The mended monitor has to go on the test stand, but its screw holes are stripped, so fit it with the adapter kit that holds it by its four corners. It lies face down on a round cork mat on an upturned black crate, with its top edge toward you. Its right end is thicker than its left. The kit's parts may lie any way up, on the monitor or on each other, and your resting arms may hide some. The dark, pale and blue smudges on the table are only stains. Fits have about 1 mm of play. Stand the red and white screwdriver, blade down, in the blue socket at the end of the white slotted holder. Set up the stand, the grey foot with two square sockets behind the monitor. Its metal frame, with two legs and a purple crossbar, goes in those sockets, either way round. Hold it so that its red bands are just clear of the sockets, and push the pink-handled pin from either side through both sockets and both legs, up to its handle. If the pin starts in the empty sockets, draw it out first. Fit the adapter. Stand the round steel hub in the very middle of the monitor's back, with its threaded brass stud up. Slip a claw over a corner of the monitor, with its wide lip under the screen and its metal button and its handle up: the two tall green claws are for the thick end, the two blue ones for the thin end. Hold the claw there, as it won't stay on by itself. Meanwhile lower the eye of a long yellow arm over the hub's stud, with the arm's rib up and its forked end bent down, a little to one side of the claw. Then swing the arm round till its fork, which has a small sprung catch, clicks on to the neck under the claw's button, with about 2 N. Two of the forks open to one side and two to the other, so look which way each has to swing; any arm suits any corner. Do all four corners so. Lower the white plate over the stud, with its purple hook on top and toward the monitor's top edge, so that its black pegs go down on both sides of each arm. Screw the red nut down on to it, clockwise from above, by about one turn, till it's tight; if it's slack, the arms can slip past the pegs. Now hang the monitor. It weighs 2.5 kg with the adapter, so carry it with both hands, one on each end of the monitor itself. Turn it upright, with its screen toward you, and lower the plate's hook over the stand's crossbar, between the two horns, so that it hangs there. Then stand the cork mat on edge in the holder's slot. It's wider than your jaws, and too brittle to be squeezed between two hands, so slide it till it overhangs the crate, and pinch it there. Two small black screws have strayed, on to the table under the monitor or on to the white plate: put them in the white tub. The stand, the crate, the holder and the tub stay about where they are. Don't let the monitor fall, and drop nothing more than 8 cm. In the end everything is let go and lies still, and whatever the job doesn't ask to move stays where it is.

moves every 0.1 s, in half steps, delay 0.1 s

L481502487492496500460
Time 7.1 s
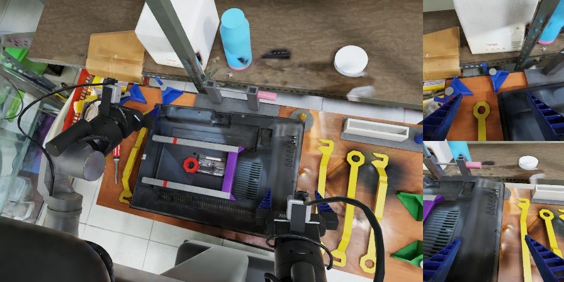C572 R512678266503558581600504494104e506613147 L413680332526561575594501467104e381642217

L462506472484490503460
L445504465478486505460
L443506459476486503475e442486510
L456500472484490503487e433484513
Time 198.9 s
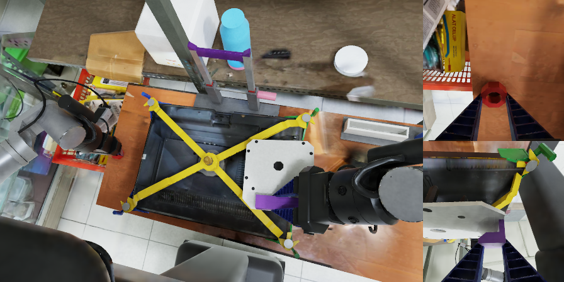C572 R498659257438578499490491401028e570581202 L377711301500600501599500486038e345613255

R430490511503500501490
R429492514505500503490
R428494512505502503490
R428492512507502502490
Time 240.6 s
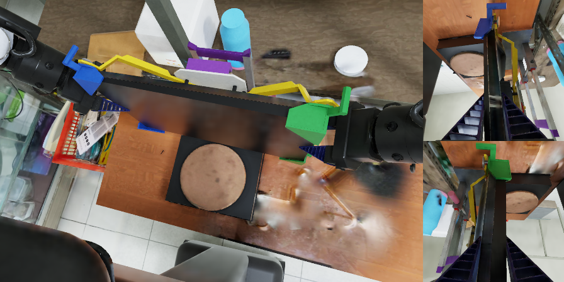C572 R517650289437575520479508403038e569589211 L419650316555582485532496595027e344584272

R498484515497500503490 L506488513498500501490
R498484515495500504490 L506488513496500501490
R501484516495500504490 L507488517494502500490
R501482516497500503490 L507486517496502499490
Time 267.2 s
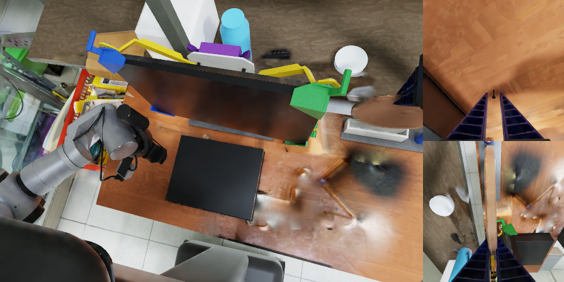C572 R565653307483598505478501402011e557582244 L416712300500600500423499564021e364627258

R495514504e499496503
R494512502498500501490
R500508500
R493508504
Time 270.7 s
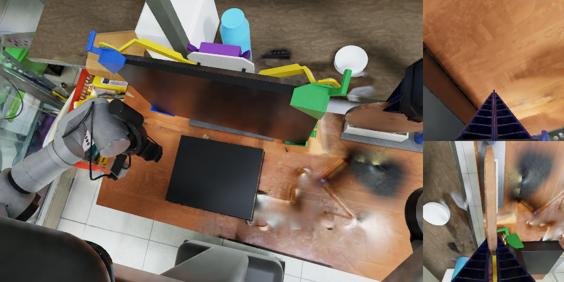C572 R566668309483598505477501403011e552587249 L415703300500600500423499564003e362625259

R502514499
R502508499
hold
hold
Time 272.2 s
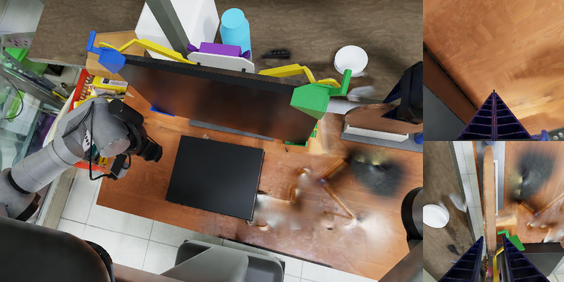C572 R566669308483598505476500403033e552588249 L416703300500600501424500566003e361625259

R511444501 L528478489505530494498
R507446502 L532476488505534494498
R503468501 L536474487504538492498
R501488502 L536472487504538492498
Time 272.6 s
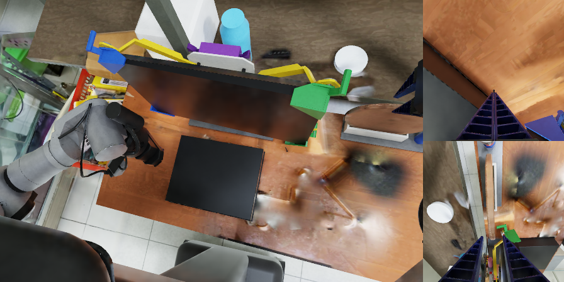C572 R568659308483598505476501403033e554584248 L421698298504600503441500581003e360623260

L536472487505536494498
L536474487506536494498
L533474485504538492498
L533474485504538492498
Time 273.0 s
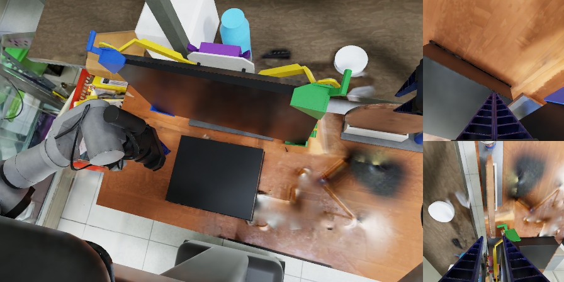C572 R568659308483598505476501403033e554583247 L429692295510599504465500594003e360621263

L534472489506536494498
L535472485504536492498
L534474487504536492498
L532476488506536494498
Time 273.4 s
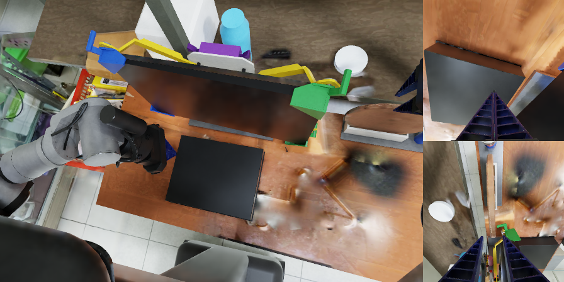C572 R568659308483598505476501403033e554583247 L436686292517599503492498600003e360619266

L531478486508536493498
L531478486508536491498
L529480487508536491498
L527482487510536491498
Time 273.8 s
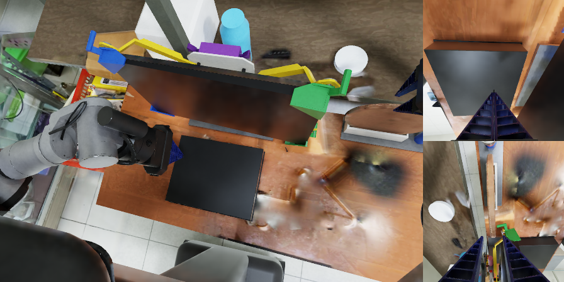C572 R568658308483598505476501403033e554583247 L442682290523597504519492598003e361617268

L527486485510536491498
L527486485510534491498
L525488486512534490498
L523490487512534490498
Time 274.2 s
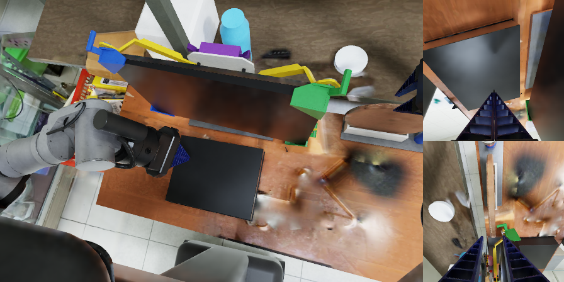C572 R568659308483598505476501403033e554583247 L448678287531595504543482589003e360616269

L523490487511534488498
L523490487513532488498
L521492485512532490498
L522494483512534490498
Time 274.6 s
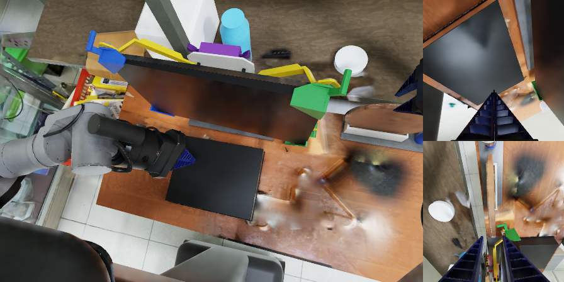C572 R568659308483598505476501403033e554583247 L453676285540592504561470573003e359614269

L527494485513534488498
L528496483512532490498
L528498483510530491498
L527498485508526491498
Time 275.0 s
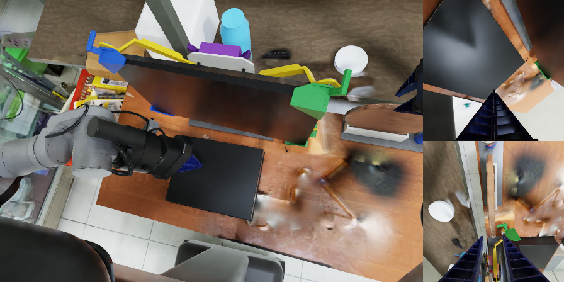C572 R568659308483598505476501403033e554583247 L458674281548588501574459553003e359614270

L520500490506520494498
L518500490505516496498
L514502491505512496498
L513502494503510497498
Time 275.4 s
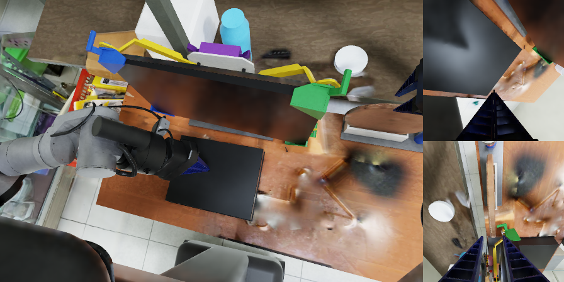C572 R568659308483598505476501403033e554583247 L462674279551586499579453539003e361614271

L510504493503510497498
L511502495503510497498
L511502495502508499498
L511502495502508499498
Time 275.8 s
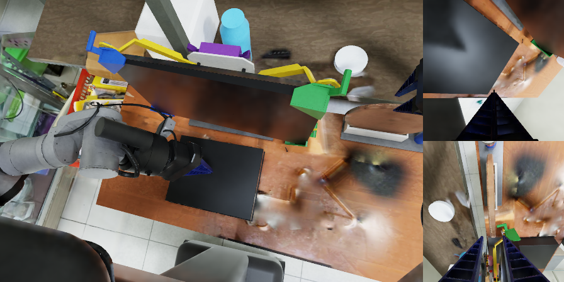C572 R568659308483598505476501403033e554583247 L464674278553585497581451532003e362614271

L505502496
hold
hold
hold
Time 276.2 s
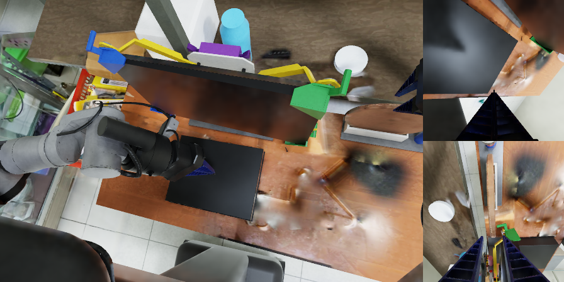C572 R568659308483598505476501403033e554583247 L465674277553585496582450530003e363614272

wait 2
L518502490505514494498
L536502480512530490498
L545504476512534492498
L545504477512532492498
L545502477512532492498
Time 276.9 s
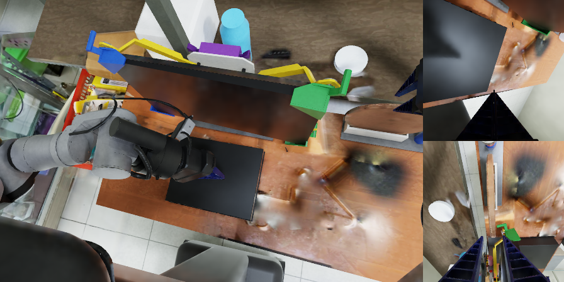C572 R568659308483598505476501403033e554583247 L473674273557582491582444508003e368616274

L543504476510534493498
L545504477512534490498
L544506480512532492498
L543506478512532492498
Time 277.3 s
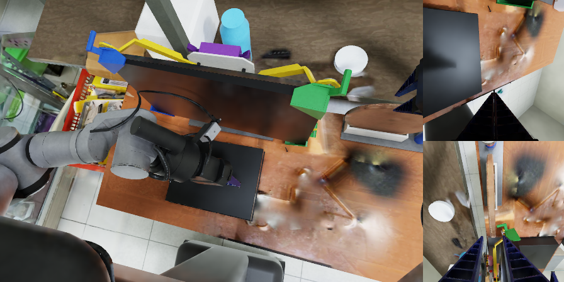C572 R568659308483598505476501403033e554583247 L482675268559579483577439482003e376617277

L544506480512532492498
L540510479515532493498
L538512480517532493498
L531516480518530492498
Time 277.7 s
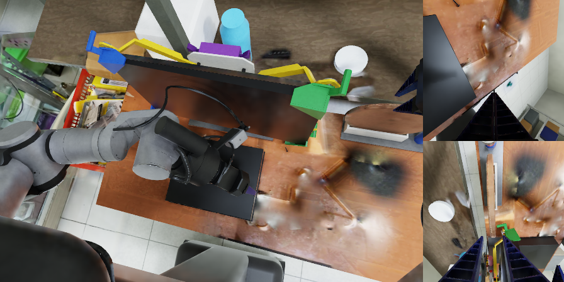C572 R568659308483598505476501403033e554583247 L491676263559578477566438457003e386617278

L530520482521528493498
L526524483523528493498
L524524484525526492498
L518530484525524494498
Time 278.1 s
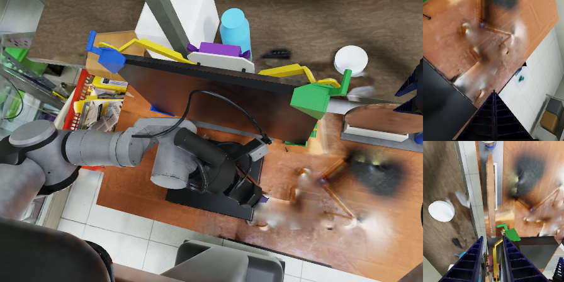C572 R568659308483598505476501403033e554583247 L498680259558578477550443435003e393618278

L516530483527524492498
L512534486527524492498
L510536484527522494498
L510536484527522494498
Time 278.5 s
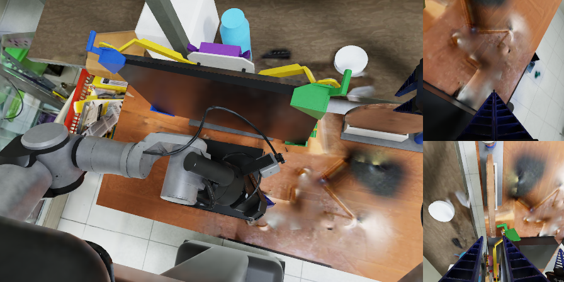C572 R568659308483598505476501403033e554583247 L501687257560578483534456417003e397619277

L511536480527522492498
L509536482529522491498
L509538481527522494498
L510538484527522494498
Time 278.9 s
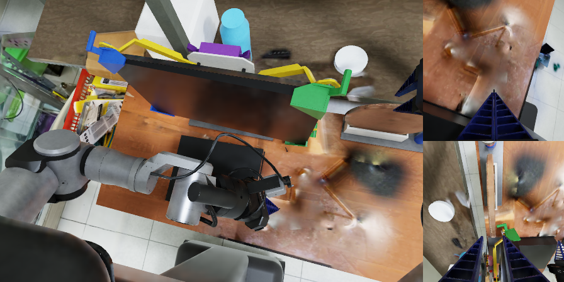C572 R568659308483598505476501403033e554583247 L504694254562577490517475405003e399622274

L510536484527522492498
L508536485527520492498
L507536483527520494498
L504534486516512497498
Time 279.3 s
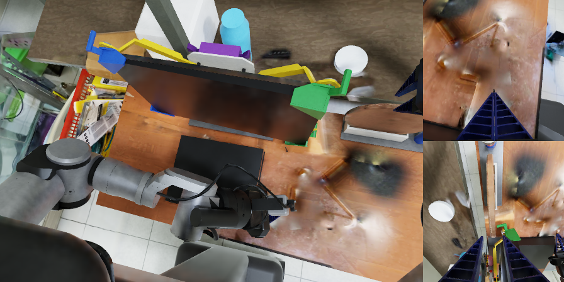C572 R568659308483598505476501403033e554583247 L506701251566575496500495400003e401625271

L500530494
L498526501
L497520499502502499498
L499516498
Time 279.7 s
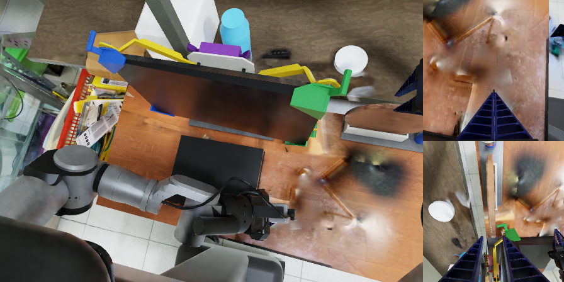C572 R568659308483598505476501403033e554583247 L507706250567574497496500400003e402628268

L499512498
L499510498
L499512498
L499514498
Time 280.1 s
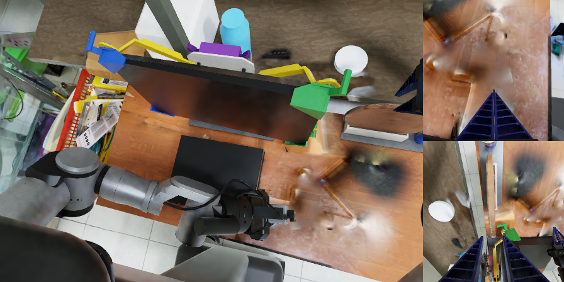C572 R568659308483598505476501403033e554583247 L507708250567574497495500400003e403628267

L498512501
L498506501
hold
hold
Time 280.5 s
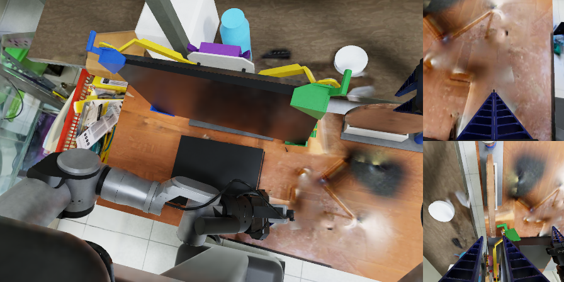C572 R568658308483598505476501403033e554583247 L507710250567574497495500400003e403629267

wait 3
R500500500500500500487 L499502498500500500516
R500500500500500500487 L499502498500500500516
R500500500500500500492 L500500500500500500511
hold
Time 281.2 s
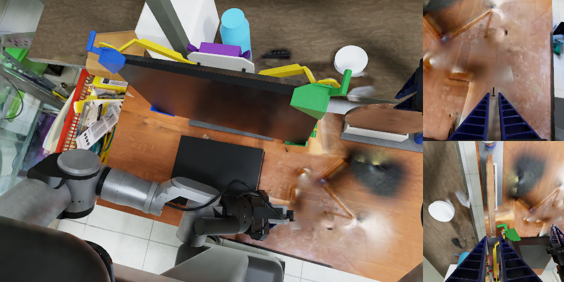C572 R568658308483598505476501403021e555583247 L507710250567574497495500400017e403629266

hold
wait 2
R487502479498510501500 L482478502
R474504456494520502500 L463456503
R467512441492520502500 L453448504497502505500
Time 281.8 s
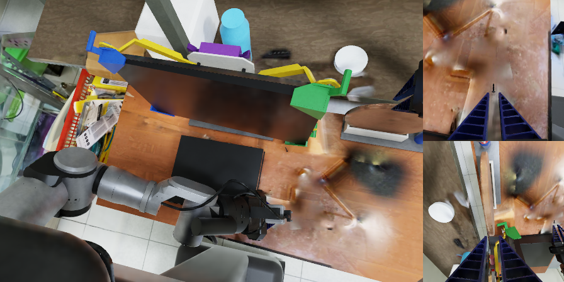C572 R566658305483598505469499405021e558583242 L504708250567575497495500400017e400627268

R457514444495520504500 L451448503495504512500
R465514448496518501500 L456454507495506512500
R460524460499518503500 L454458508494506514500
R452536467502522506500 L445460513492508521500
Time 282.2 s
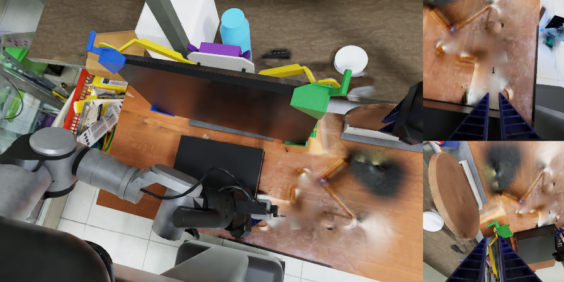C572 R559661295482598505454496411021e566583227 L493698252560580493493496400017e395619277

R455536470502520506500 L454462512494508521500
R456538478504520505500 L456464514496506520500
R452544488506522505500 L451462511494506521500
R453548485506520505500 L452462515493506519500
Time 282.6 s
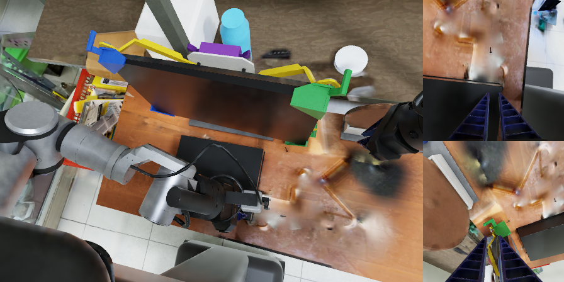C572 R549669291479597511440496420021e569584218 L482691253545588485490488401017e395607285

R451550484506518505500 L452464515493506519500
R450552482504520505500 L448464514492504521500
R451548484504520505500 L450464515492504521500
R449548484506520506500e496532474 L448466516494500521500
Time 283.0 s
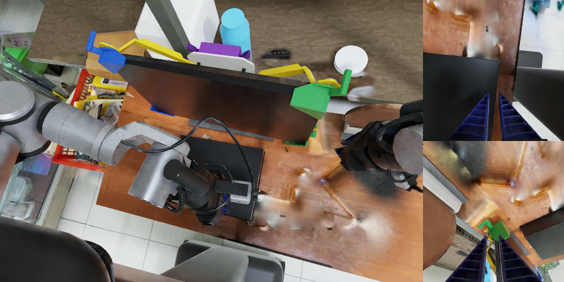C572 R540679289478596519428497431021e569587213 L471684255530593477489480403017e393596290

R445550484506522506500e494540473 L445468517494494521500
R447548485506520506500 L445470513491496519500
R448546487506520506500 L447476512491492519500
R448550483506522506500 L444480515493486519500
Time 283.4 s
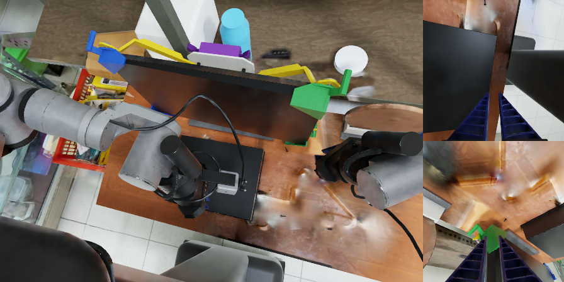C572 R530689287479594528417498444021e567595208 L459678258516594472495472404017e390590292

R447548483506520506500 L446480515495488518500
R449548497508520506500 L445482513495484518500
R448548514513520507500 L443484512493480519500
R460534514512516505500 L454490508494484514500
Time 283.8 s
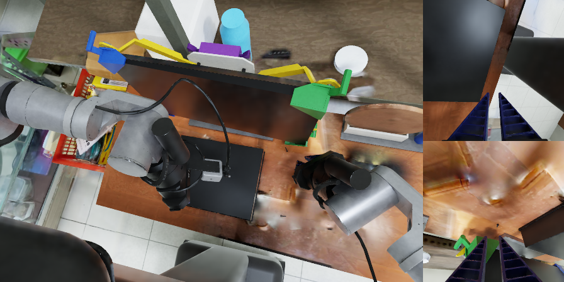C572 R520699287481591537410498457021e563606204 L447674261506595469511468406017e385586292

R478524517509512501500 L452490507496484514500
R484518530513510500500 L435488508495480516500
R487514527511508501500 L444488507496484514500
R495508510 L445488505498486513500
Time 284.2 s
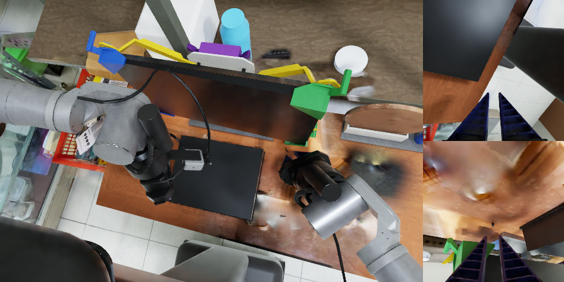C572 R514704292483587546406500465021e556616201 L436672263500594466527467409017e378584291

L436486503496484514500
L428488504497484516500
L430488503498486513500
L429486501498488513500
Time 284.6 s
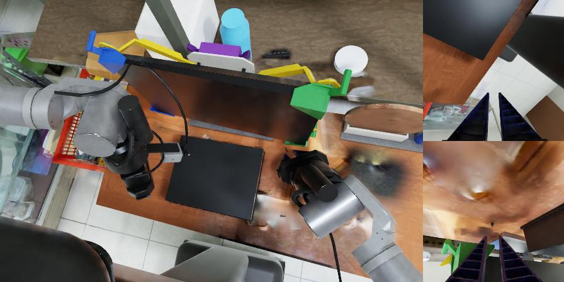C572 R514704293483586547406500466021e555618201 L423670264495593464540469414017e369581289

L427486502498488513500
L458492500498492507500
L458494499500492506500
L441490499501488510500
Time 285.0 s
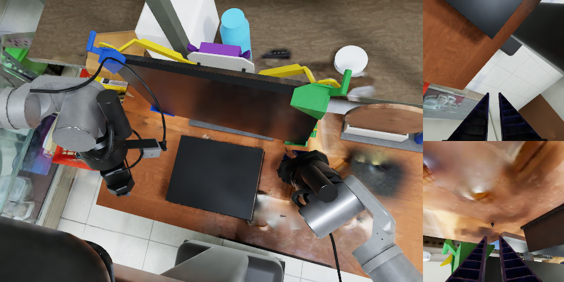C572 R514704293483586547406500466021e555618201 L411667265491592462549471418017e361578285

L427488502502486512500
L458492499502492506500
L458492499504490507500
L442490501507484508500
